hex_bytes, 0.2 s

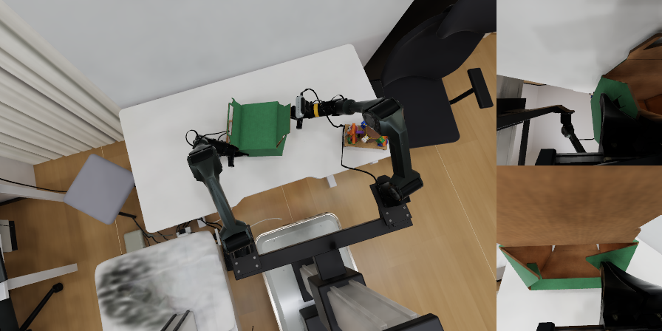R 158 1118 461, -88 47 4, 5 1 100, 0. L -8 1206 308, 82 57 -5, 6 1 100, 3. Camera 1255, 0 98 21, 100 0 0

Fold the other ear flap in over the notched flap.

801804749800800800FFF800800800800800800FFF
